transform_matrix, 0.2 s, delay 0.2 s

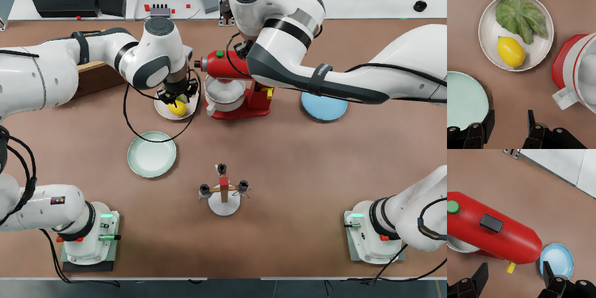R 456 -88 424, 41 -20 -89, 34 -87 35, 72. L 397 178 218, 0 0 -100, 38 -93 0, 46. Camera -106 22 1058, 36 1 -93, 0 -100 -1
right matrix: 0.848 0.340 0.407 0.456 0.446 -0.873 -0.199 -0.088 0.288 0.350 -0.891 0.424; gripper: 0.072
left matrix: 0.926 0.377 0.005 0.397 0.377 -0.926 0.003 0.178 0.005 -0.001 -1.000 0.218; gripper: 0.046

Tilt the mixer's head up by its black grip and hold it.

right matrix: 0.964 0.004 0.266 0.492 0.014 -0.999 -0.035 -0.040 0.266 0.038 -0.963 0.422
left matrix: 0.926 0.377 -0.001 0.399 0.377 -0.926 0.005 0.177 0.001 -0.005 -1.000 0.217
